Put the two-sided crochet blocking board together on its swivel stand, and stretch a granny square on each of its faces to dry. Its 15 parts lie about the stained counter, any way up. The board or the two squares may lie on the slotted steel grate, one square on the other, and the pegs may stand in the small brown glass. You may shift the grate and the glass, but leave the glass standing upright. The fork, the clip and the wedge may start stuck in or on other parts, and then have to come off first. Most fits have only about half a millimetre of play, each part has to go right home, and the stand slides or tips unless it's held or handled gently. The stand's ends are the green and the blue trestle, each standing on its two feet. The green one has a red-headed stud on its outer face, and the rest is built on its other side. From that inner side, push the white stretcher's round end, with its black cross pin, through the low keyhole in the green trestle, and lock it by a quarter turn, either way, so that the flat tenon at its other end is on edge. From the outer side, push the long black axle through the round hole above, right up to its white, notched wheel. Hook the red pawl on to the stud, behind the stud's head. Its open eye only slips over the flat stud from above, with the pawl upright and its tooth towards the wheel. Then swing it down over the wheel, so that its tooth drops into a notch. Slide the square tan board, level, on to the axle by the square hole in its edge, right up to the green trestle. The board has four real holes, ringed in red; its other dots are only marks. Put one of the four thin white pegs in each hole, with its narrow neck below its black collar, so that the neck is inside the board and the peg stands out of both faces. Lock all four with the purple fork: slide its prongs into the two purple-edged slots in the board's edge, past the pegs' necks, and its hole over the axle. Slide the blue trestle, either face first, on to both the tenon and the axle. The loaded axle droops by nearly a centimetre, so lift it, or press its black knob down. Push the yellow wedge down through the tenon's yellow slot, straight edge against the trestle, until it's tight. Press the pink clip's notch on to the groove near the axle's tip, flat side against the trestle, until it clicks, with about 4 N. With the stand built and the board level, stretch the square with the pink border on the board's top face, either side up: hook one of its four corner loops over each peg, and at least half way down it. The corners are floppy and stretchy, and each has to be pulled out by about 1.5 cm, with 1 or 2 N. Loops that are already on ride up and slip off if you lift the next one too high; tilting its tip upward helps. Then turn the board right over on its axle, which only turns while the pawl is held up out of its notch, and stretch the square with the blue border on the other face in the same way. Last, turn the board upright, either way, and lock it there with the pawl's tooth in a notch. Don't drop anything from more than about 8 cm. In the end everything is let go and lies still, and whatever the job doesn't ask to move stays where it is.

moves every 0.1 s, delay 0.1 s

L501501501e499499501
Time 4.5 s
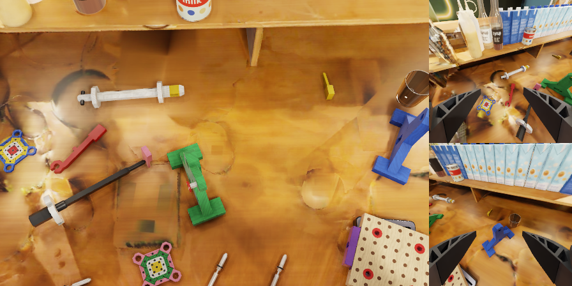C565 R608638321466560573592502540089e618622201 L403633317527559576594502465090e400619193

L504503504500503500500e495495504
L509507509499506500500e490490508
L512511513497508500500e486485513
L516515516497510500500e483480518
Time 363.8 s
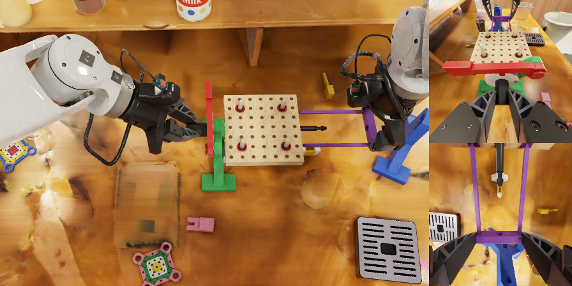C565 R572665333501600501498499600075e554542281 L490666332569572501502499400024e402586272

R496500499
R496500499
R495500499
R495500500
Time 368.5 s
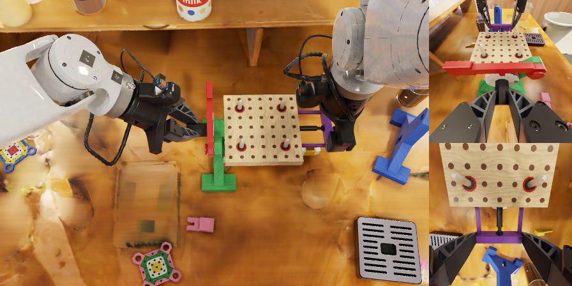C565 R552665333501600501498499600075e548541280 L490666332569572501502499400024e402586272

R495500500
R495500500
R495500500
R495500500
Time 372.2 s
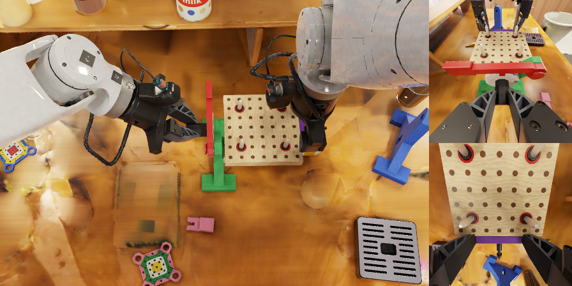C565 R540665333502600501499499600075e548541280 L490666332569572501502499400024e402586272

R496500500500500501513
hold
hold
hold
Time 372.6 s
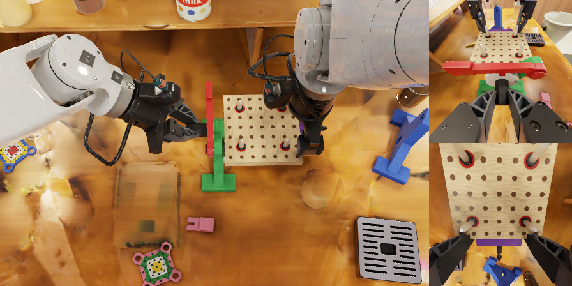C565 R539665333501600501498499600088e548541279 L490666332569572501502499400024e402586272

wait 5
R501490499
R501479499
R500473501
R500473501
R500476500500499500475
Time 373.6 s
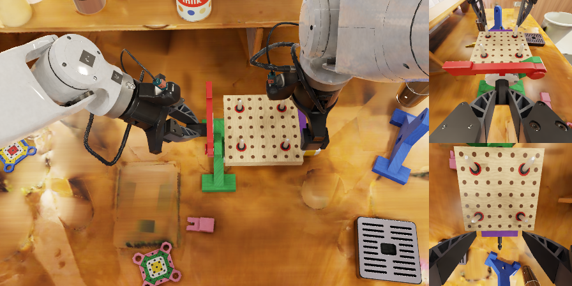C565 R539657332500600501499499600088e548537276 L490666332569572501502499400024e402586272

R500480500500499500475
R500489501500500500485
R500496501e505498499
Re505499500
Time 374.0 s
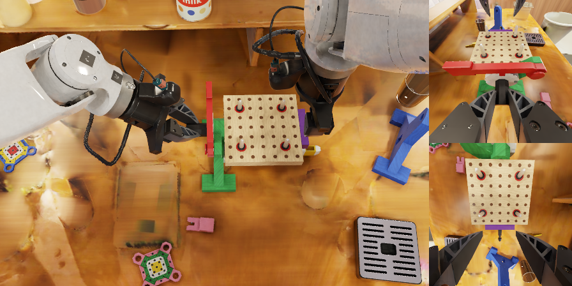C565 R539650332501600501499499600064e549535273 L490666332569572501502499400024e402586272

hold
hold
hold
R503499503501500501500e504500500
R513496509502503503500e516499502
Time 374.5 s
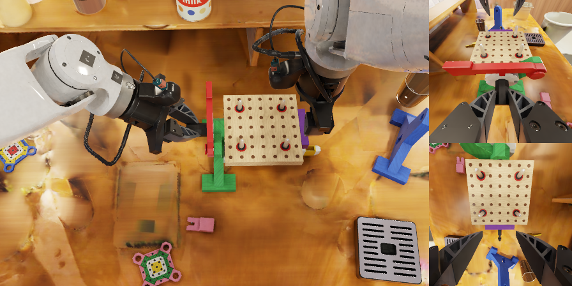C565 R539650332500600501499499600064e551534273 L490666332569572501502499400024e402586272

R529492516502507505500e531500503
R545490523503510507500e545502503
R558493523503513508500e556506502
R569499517503515508500e563510499
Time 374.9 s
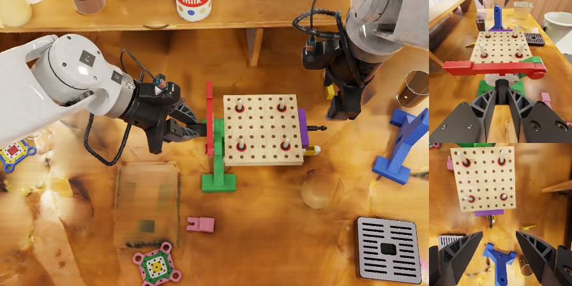C565 R552647339493600505508496600064e564535273 L490666332569572501502499400024e402586272

R576507510502516509500e566516495
R579516501501517509500e565521492
R577523492499517508500e561525489
R569528484498515507500e553527487
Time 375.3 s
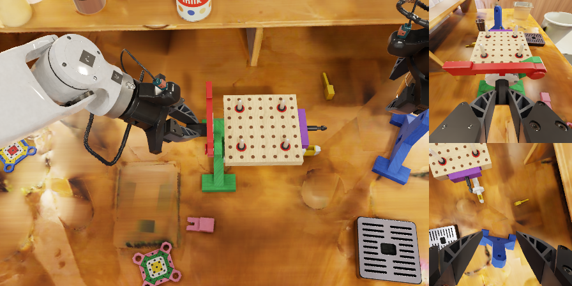C565 R582651342484598510530495595064e589541271 L490666332569572501502499400024e402586272

R557529480498513506500e543525486
R542525481498510505500e532521488
R524516487499506503500e519513492
R510507494e507506497
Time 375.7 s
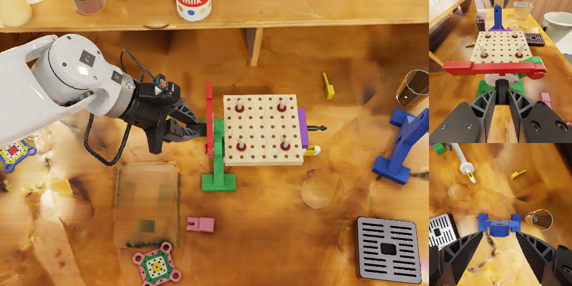C565 R603661335478597511545500589064e605550266 L490666332569572501502499400024e402586272

R503501499
hold
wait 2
R498505501
R496509502
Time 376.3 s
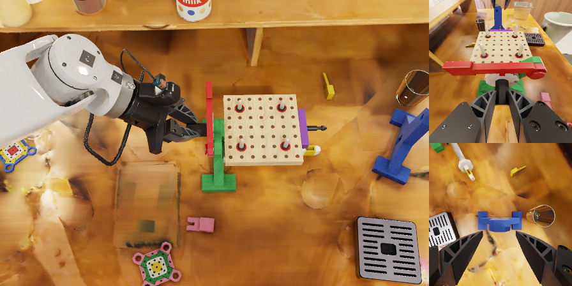C565 R604662334478597511546500589064e606551266 L490666332569572501502499400024e402586272

R494511503
R494509503
R494508503
R495507503
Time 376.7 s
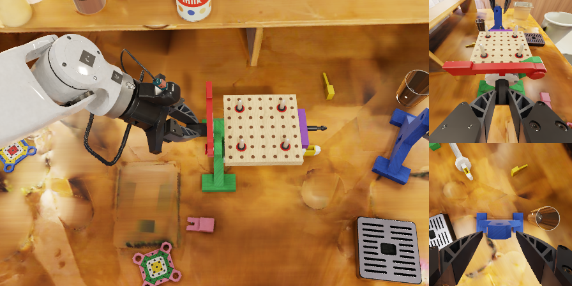C565 R602666335478597511546500589064e606553268 L490666332569572501502499400024e402586272

R496507502
R496506502
R496506502
R497504502
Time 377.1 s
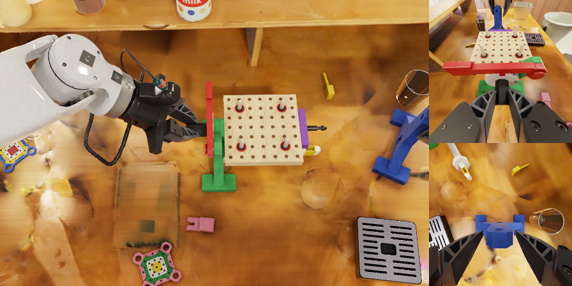C565 R601669336478597511546501589064e606554270 L490666332569572501502499400024e402586272

R498503501
R498504502
R498505501
R498505501
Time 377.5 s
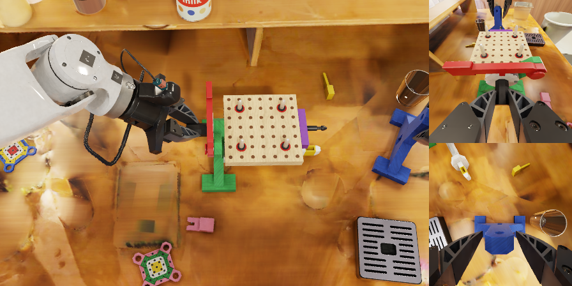C565 R600670336478597511546501589064e606555271 L490666332569572501502499400024e402586272

R498504501
R498504501
R498505502
R498505502
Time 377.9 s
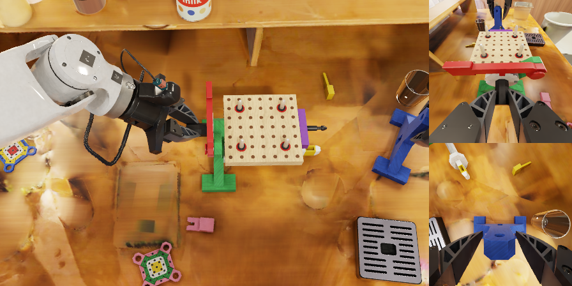C565 R600672336478597511546501589064e606556271 L490666332569572501502499400024e402586272

R498505501
R498504501
R498504501
R498502502
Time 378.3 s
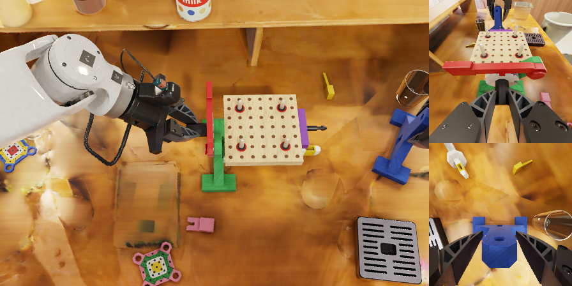C565 R599674337478597511546501589064e605557272 L490666332569572501502499400024e402586272

R499501501
hold
hold
hold
R499500501500500500460
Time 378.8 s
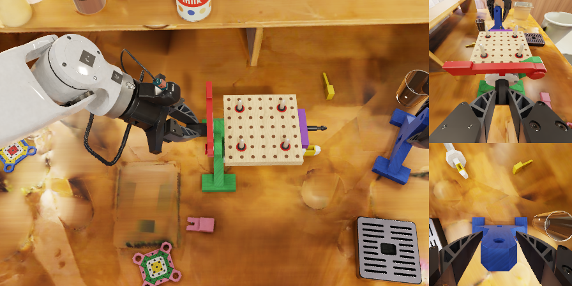C565 R599674337478597511546501589064e605557273 L490666332569572501502499400024e402586272

R499500500500500500460
R499500500500500500460
R499500500500500500460
R499500500500500500460
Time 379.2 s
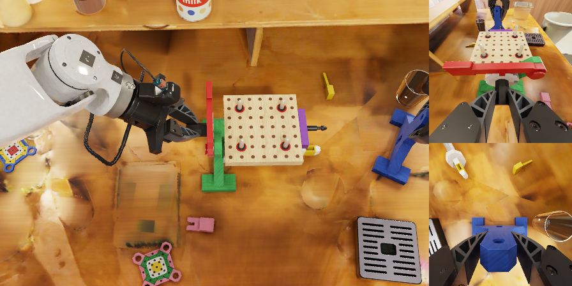C565 R599674337478597511546501589043e605557273 L490666332569572501502499400024e402586272

R499500500500500500460
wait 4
R499485500
R499470500
R501475504
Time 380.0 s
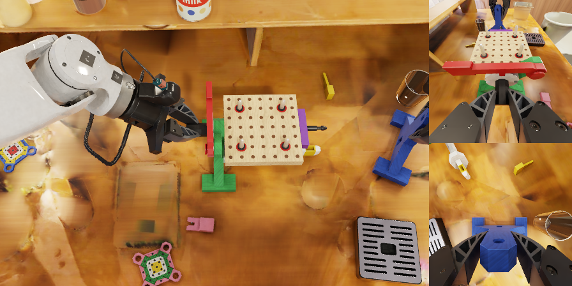C565 R599671336478597510546501589043e605556272 L490666332569572501502499400024e402586272

R501490503
hold
hold
R501498502
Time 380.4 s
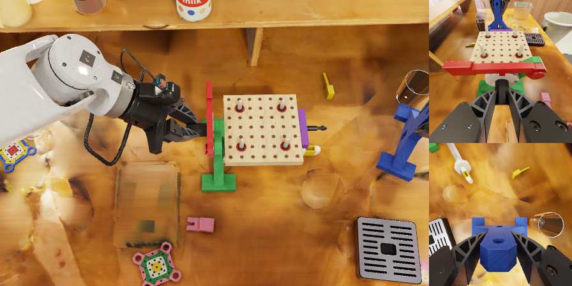C565 R599667337478597511546501589043e604553271 L490666332569572501502499400024e402586272

R501498502
R501498502
R501498501
R479500501500491500490e495499505
R432505498500472500490e483499515
R391508489500457501490e474499524
R403506484500463502490e477500520
R453503489499482501490e489500510
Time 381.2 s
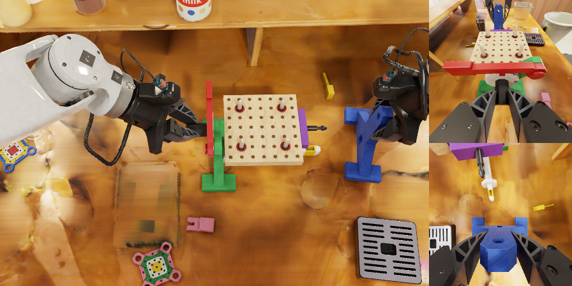C565 R572669334475597502508500600043e599553275 L490666332569572501502499400024e402586272

R490502497500496500490
hold
hold
hold
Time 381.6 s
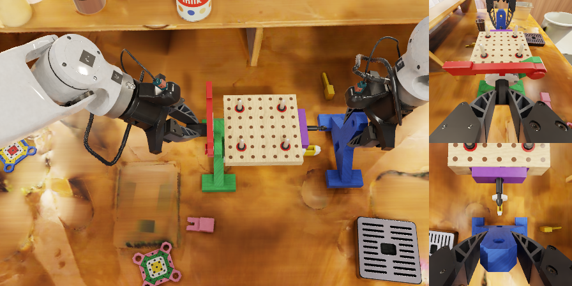C565 R564670333475597499499501600043e597553278 L490666332569572501502499400024e402586272

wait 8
L499500500
hold
hold
hold
hold
L498500500
L497500500
L498500500
L498500500
L498500500
L498500500
L498500500
hold
hold
R498501500
R495502500
R493503500
R493504499
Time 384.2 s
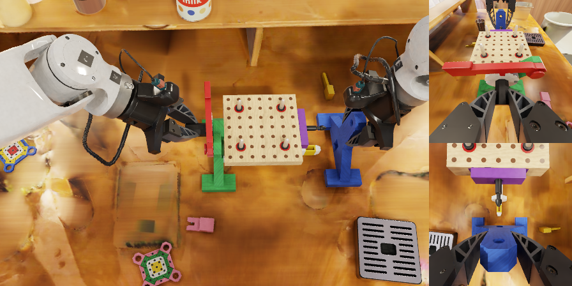C565 R563670333475597500499500600043e596553278 L489666332569572501502499400024e402586272

R494503499
R495503499
R495503499
R495503499
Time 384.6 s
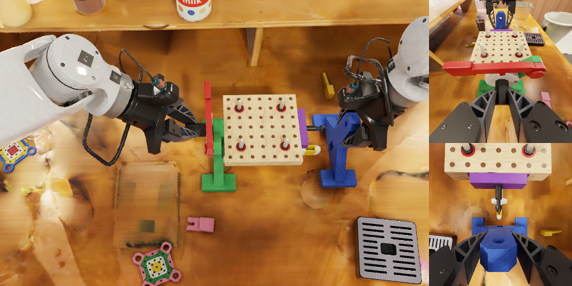C565 R561671333475597500499500600043e595554279 L489666332569572501502499400024e402586272

R495503499
R496503499
R496503499
R496503499
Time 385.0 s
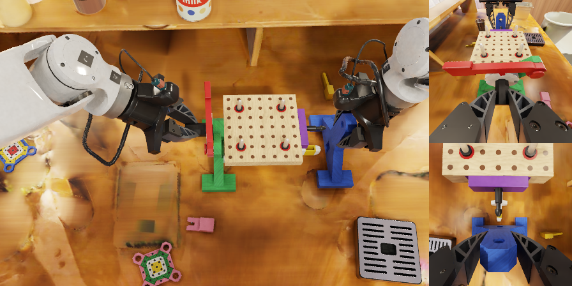C565 R560672333475597499499500600043e595554279 L489666332569572501502499400024e402586272

R495504499
R496504499
R497504499
R498505499
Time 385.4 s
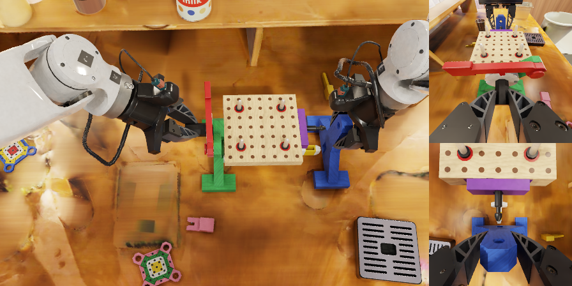C565 R558673333475597499498500600043e594555280 L489666332569572501502499400024e402586272

R499504499
hold
hold
hold
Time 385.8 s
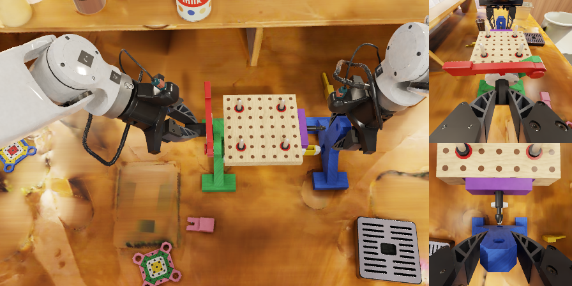C565 R558674333475597499498500600043e594555281 L489666332569572501502499400024e402586272

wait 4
R500501500
R500502500
R500502500
R500502500
hold
R500500500
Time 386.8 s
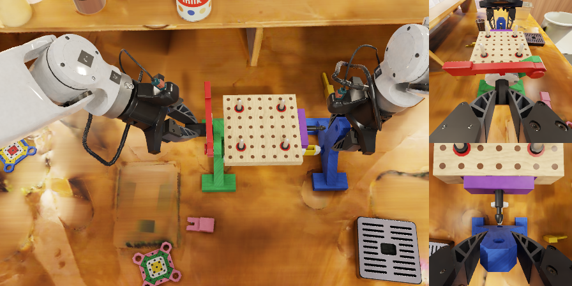C565 R558674333475597499499501600043e594556281 L489666332569572501502499400024e402586272

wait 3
R498500500
R496500500
R495500500
R495500499
R495500499
R494500499
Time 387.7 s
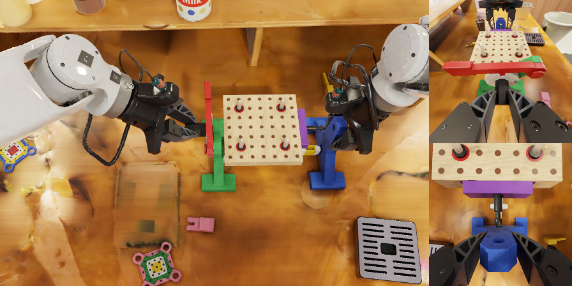C565 R557674333475597499499500600043e593556282 L489666332569572501502499400024e402586272

R494500499
R494500499
R496500499
R498500499
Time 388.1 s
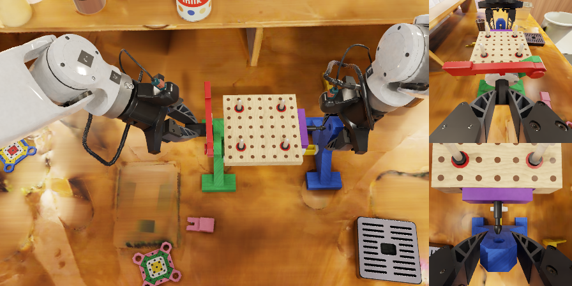C565 R555674333475597499499500600043e592556282 L489666332569572501502499400024e402586272

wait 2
R498500499
R496500499
R495500500
R494500500
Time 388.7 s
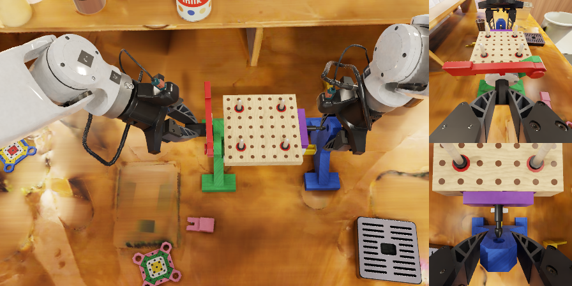C565 R554674333475597499499501600043e592555282 L489666332569572501502499400024e402586272

R497500500
R497499500
R496500500
R496500500
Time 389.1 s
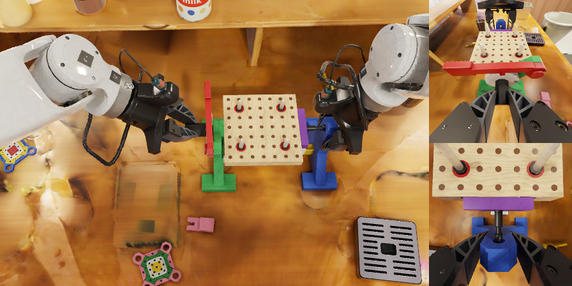C565 R552674333475597499499501600043e591555283 L489666332569572501502499400024e402586272

R496500500
R496500500
R495500500
R495500500
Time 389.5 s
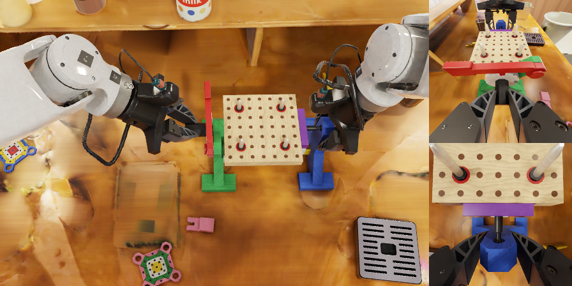C565 R551674333475597499499501600043e590555283 L489666332569572501502499400024e402586272

R495500500
R495500500
R495500500
R495500500
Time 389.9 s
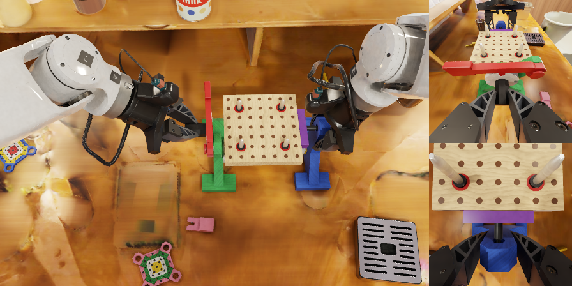C565 R549674333475597499499501600043e590556284 L489666332569572501502499400024e402586272

R495500500
R495500500
R495499500
R496499500
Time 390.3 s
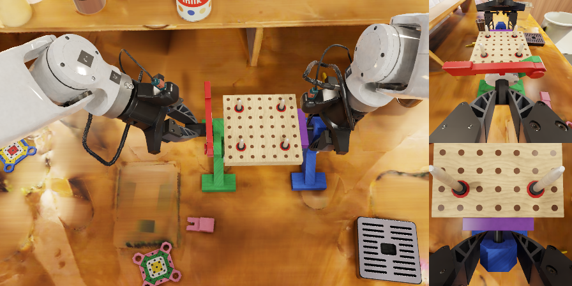C565 R547674333475597499499501600043e589556284 L489666332569572501502499400024e402586272

R496500500
R495500500
R496500500
R497500500
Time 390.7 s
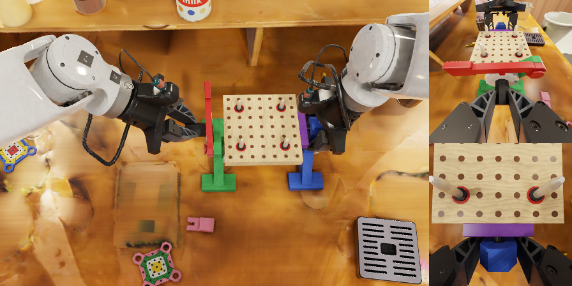C565 R545674333475597499499501600043e588556285 L489666332569572501502499400024e402586272

R497500500
R496500500
R498500500
hold
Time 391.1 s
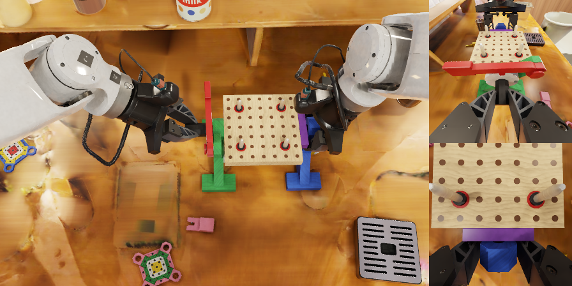C565 R544674333475597499499501600043e587556285 L489666332569572501502499400024e402586272

hold
hold
R499500500500500500522
R499500500500500500522
R500500500500500500519
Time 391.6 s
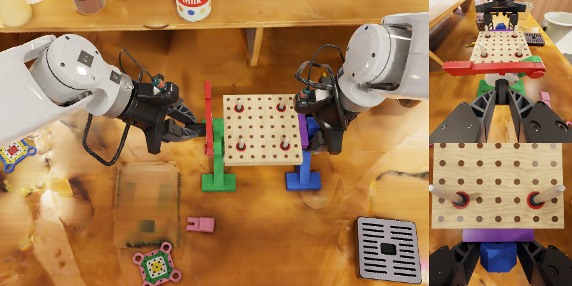C565 R544674333475597499499500600053e587556285 L489666332569572501502499400024e402586272

R502501500
R502501500
R502501500
R502501499
R502501499
R502501499
R502501499
R502501499
R502501500
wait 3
L501500500
hold
L502500500
L502500500
L502500500
L502500500
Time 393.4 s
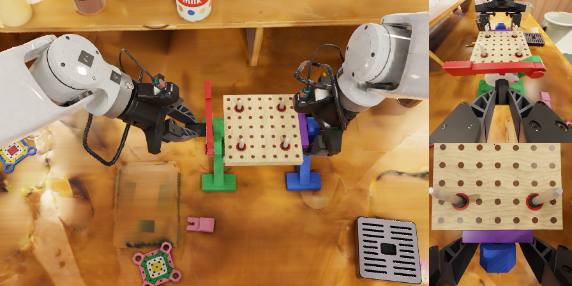C565 R544674333475597499499500600063e587556285 L489666332569572501502499400024e402586272

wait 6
L503500500
L503500500
L503500500
L503500500
L503500500
L503500500
L503500500
L503500500
L503500500
L503500500
L503500500499500500520
L503500500499500500520
L503500500500500500517
L503499499
L504498498
